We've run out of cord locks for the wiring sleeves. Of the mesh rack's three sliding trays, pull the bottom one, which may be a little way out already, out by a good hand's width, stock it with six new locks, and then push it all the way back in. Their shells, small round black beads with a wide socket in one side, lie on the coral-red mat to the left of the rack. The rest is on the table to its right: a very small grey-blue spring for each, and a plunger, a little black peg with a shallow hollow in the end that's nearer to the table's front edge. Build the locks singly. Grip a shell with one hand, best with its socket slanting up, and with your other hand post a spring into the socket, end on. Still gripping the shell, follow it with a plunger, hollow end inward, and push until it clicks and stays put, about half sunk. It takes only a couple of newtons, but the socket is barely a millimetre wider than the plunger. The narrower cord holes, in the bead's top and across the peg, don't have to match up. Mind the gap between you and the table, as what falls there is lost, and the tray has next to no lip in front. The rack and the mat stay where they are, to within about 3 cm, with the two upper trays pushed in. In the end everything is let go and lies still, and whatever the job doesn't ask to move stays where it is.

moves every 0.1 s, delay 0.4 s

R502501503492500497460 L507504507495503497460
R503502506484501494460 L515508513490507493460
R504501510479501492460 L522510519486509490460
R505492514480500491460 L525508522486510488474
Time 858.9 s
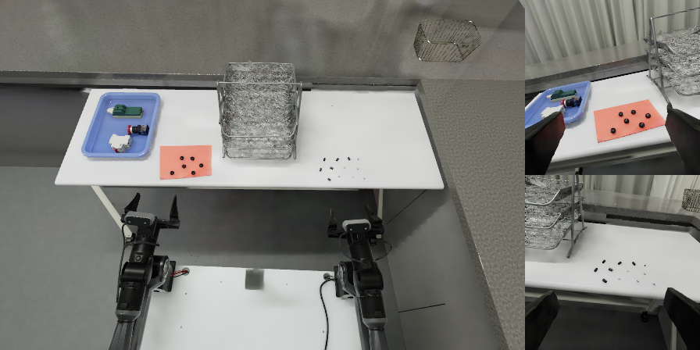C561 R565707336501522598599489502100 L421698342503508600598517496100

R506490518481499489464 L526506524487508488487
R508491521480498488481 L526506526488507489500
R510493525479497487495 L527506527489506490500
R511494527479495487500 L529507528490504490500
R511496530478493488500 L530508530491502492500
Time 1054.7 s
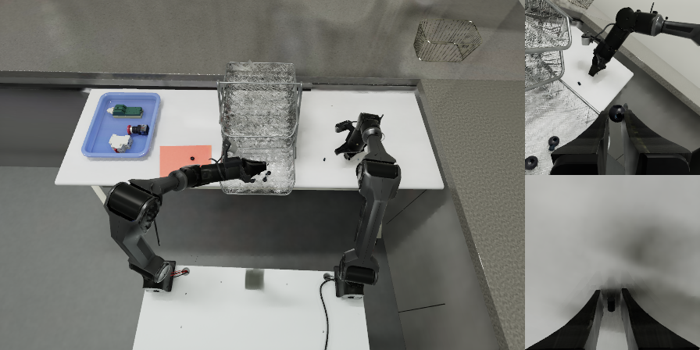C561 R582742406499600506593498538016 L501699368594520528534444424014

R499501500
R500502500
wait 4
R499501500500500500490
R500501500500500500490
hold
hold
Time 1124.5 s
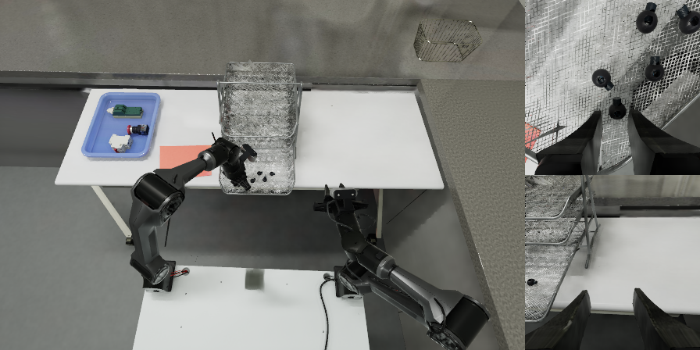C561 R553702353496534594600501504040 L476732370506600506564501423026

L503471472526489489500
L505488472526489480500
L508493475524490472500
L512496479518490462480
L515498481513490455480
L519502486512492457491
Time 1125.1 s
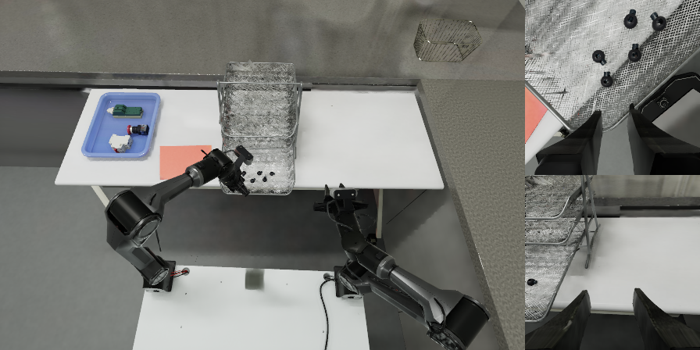C561 R553702353496534594600501504040 L474720360512594531574513434026

L514500496512491469500
L511501501516487471500
L508505505524486485500
L504510508531484497500
L499513514530486508500
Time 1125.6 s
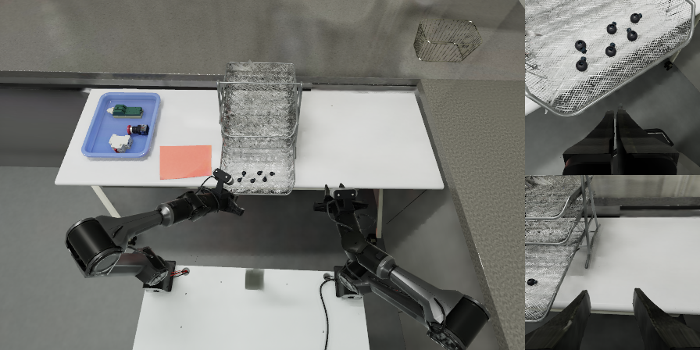C561 R553702353496534594600501504040 L477723350545576548582486445004

L495513516526488512500
L496511514518494508500
L499508511513497503500
L501501510510499500500
L503496507508500498500
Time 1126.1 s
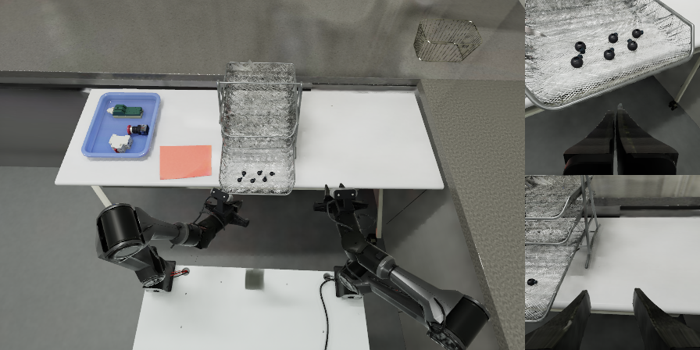C561 R553702353496534594600501504040 L479731349541555573589492456003

L503492506508501498500
L503491506508501498500
L502491506508501498500
L502491506507500499500
L501492505506500499500
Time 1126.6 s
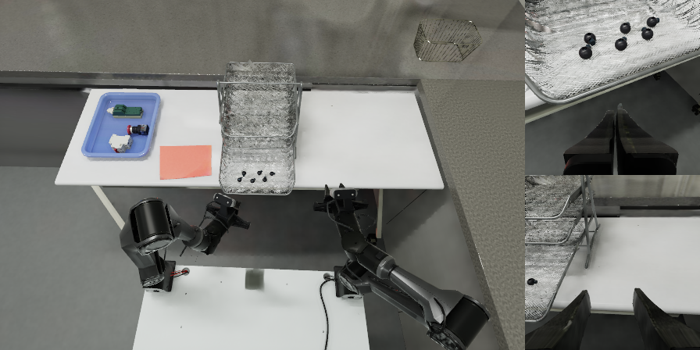C561 R553702353496534594600501504040 L478736351537553576591498458003

L500493504505500499500
L500495503503500499500
L500497501
hold
hold
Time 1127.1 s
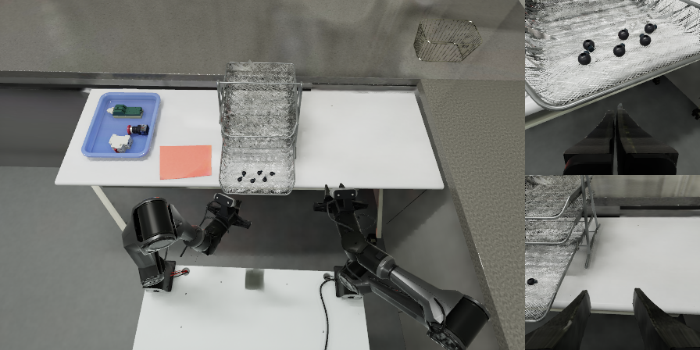C561 R553702353496534594600501504040 L479734352538549579590499457003

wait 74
L499501509
L498501517
L499501520
L503501519
L504501521
L504500522501500500500
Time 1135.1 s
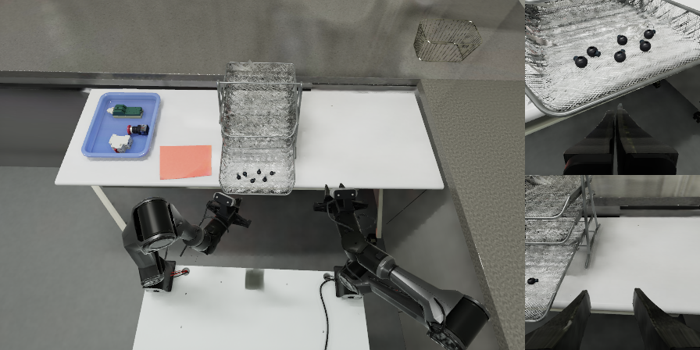C561 R553702353496534594600501504040 L479734354538548579590500456003

L504500529
L504500535
L503500538
L503500539
L503500539
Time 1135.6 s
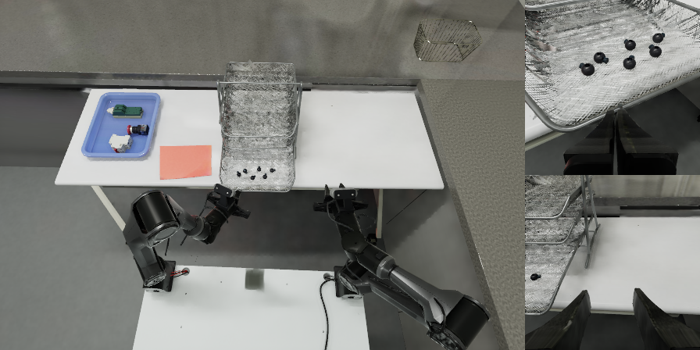C561 R553702353496534594600501504040 L478734363538548579590500456003

L503499539
L502499539
L502499539
L502498540
L502497540
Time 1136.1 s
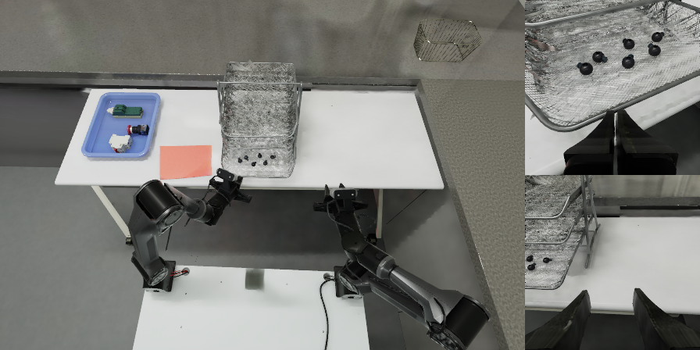C561 R553702353496534594600501504040 L479734376538548579590501456003

L501497533
L501496525
L501496518
L501494515
L501490512502499498500
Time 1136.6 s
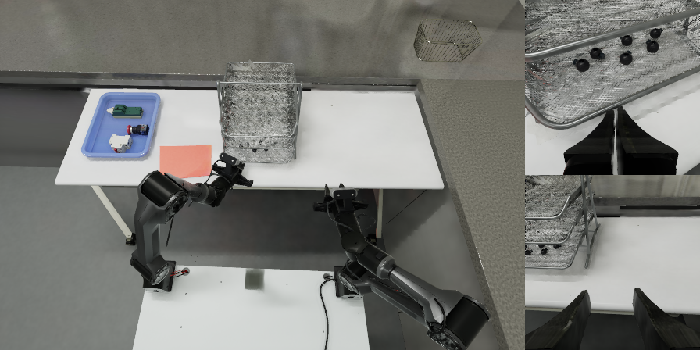C561 R553702353496534594600501504040 L480735391538549578590501456003

L502488509503499498500
L502487508503499498500
L502487508504499498500
L502487508504499497500
L502487508503499497500
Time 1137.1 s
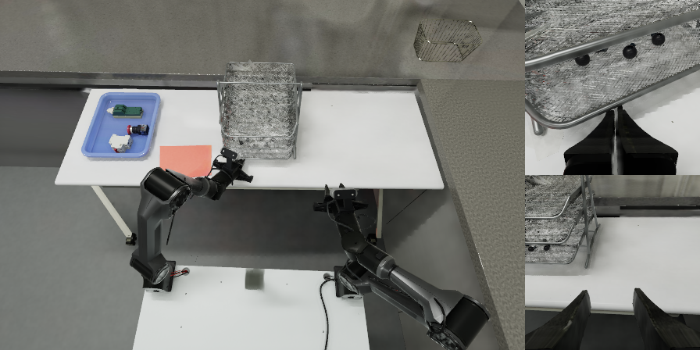C561 R553702353496534594600501504040 L480738395538551577590501455003

L502487508503499497500
L502488507503499498500
L502488506504499498500
L501489506504499498500
L502489505504500498500
L502490505503500498500
L502490504503500498500
L502492503503500499500
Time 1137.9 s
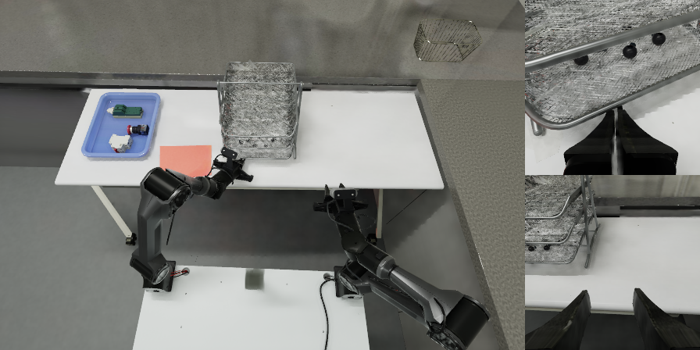C561 R553702353496534594600501504040 L480738395538552577590500456003

L501493502
L501494501
L501496501
L501497500
hold
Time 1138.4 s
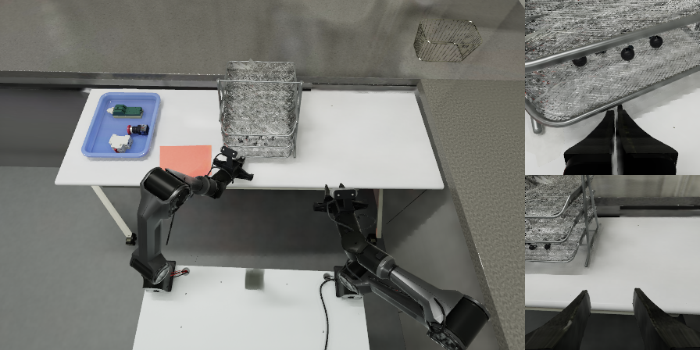C561 R553702353496534594600501504040 L480737396538550578590500456003

L497514493495500502500
L495523490492500504500
L496522491493500504500
L496519492494500503500
L498513494496500502500
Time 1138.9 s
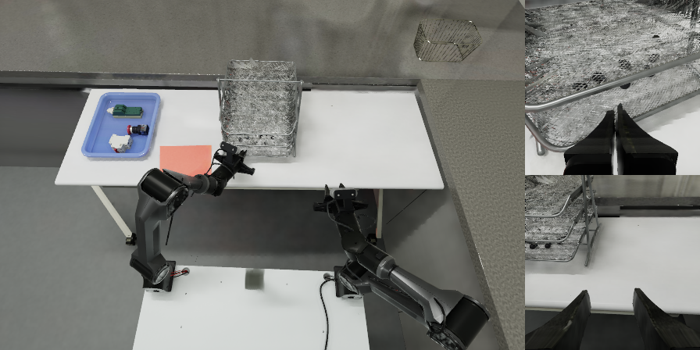C561 R553702353496534594600501504040 L482729400540542582590500456003

L499507497
L500503499
hold
hold
hold
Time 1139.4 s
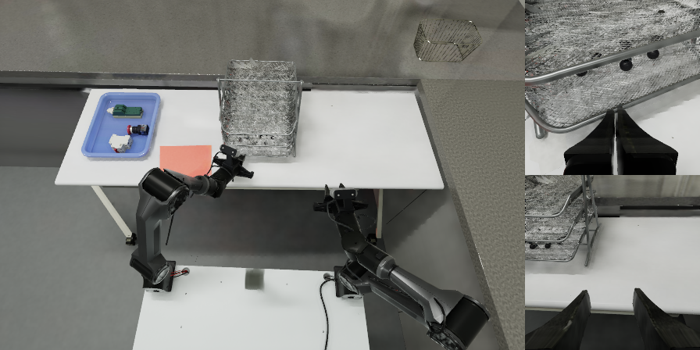C561 R553702353496534594600501504040 L480734397538547579590500457003

L498495485
L495491469
L484477458502496501536
L476464456504493501536
L470460461505491500522
L468462465505491500500
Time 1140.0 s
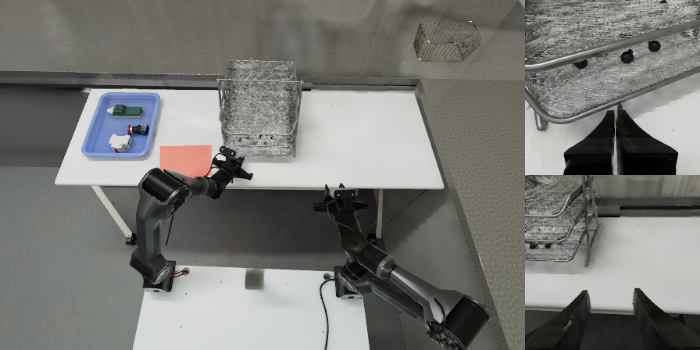C561 R553702353496534594600501504040 L479735395537550578590500457003

L473471470504493499500
L478478474502495499500
L485486481501497500500
L490492486500499500500
L496498491
